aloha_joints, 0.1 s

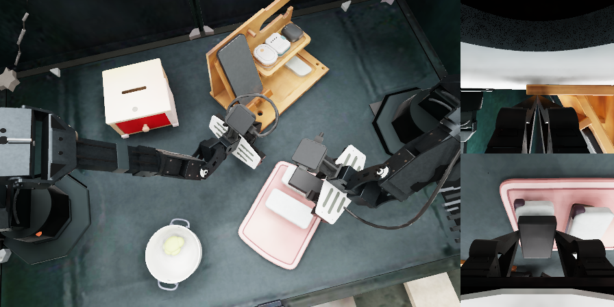R joints 27 -2 39 -27 49 90, -90 -157 55, 25 27 -93, -72 70 2, 45. L joints -1 30 22 -55 -37 33, 90 -80 23, 48 -77 -42, 85 53 -1, 0. Camera -181 22 665, 32 -3 -95, -22 -97 -5
[-0.024, 0.530, 0.388, -0.964, -0.653, 0.578, 0.00, 0.465, -0.036, 0.678, -0.466, 0.858, 1.573, 0.81]

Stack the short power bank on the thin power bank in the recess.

[-0.019, 0.559, 0.408, -0.968, -0.642, 0.566, 0.00, 0.465, -0.036, 0.678, -0.466, 0.858, 1.573, 0.60]
